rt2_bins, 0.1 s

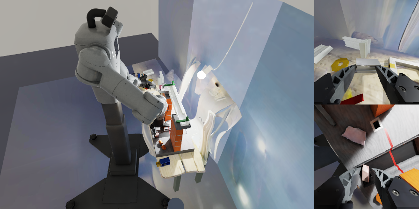R 270 -86 39, 1 1 -100, 95 -31 0, 31. L 224 438 32, 72 49 -50, 56 -83 0, 48. Camera 272 -894 1058, -1 73 -69, 100 1 0

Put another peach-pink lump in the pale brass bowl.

0 128 128 128 128 128 128 167 128 128 128 128 128 128 241
